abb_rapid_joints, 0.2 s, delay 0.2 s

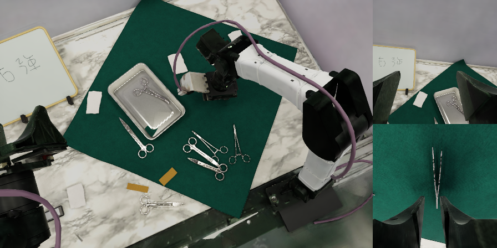R joints 15 115 82 -55 -8 -61, 353 -221 33, 0 15 -99, 97 -24 -3, 25. L joints -19 56 50 13 -14 -12, 358 222 372, 99 -8 12, -10 -97 24, 88. Camera 155 -2 774, 21 -9 -97, -40 -91 0
T_ROB_R: MoveAbsJ [14.8,114.5,82.3,-55.1,-8.1,-61.2], vmax, fine, tool0;
T_ROB_R: g_MoveTo 24.9;
T_ROB_L: MoveAbsJ [-19.2,55.8,50.4,13.1,-13.8,-12.0], vmax, fine, tool0;
T_ROB_L: g_MoveTo 87.6;

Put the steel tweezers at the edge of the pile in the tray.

T_ROB_R: MoveAbsJ [15.4,116.4,81.5,-50.8,-8.2,-61.0], vmax, fine, tool0;
T_ROB_R: g_MoveTo 25.2;
